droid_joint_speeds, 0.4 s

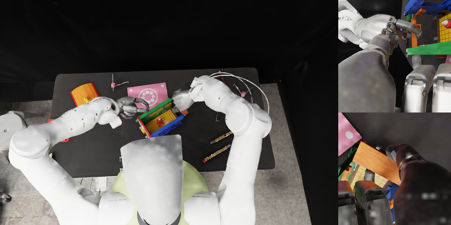R joints 111 -16 -63 69 -131 -53 26, 490 -105 103, 34 12 -93, 32 -95 -1, 32, tips -42 -72 200, -39 -112 199, -20 -74 103, 1 -77 96, 20 -84 87. L joints 108 -46 -44 95 -2 9 -5, 440 59 186, -28 -90 -32, 64 7 -76, 34, tips -47 71 200, -44 114 200, -20 74 102, 0 76 96, 18 82 86. Camera 58 -20 1217, 33 -2 -94, -3 -100 1

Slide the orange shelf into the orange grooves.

[0.01, 0.01, 0.01, 0.03, 0.00, 0.03, -0.01, 1.00, 0.000, 0.000, 0.000, 0.000, 0.000, 0.000, 0.000, 0.000, 0.000, 0.000, 0.000, 0.000, 0.000, 0.000, 0.000, 0.00, 0.00, 0.00, 0.00, 0.00, 0.00, 0.00, 0.62, 0.000, 0.000, 0.000, 0.000, 0.000, 0.000, 0.000, 0.000, 0.000, 0.000, 0.000, 0.000, 0.000, 0.000, 0.000]
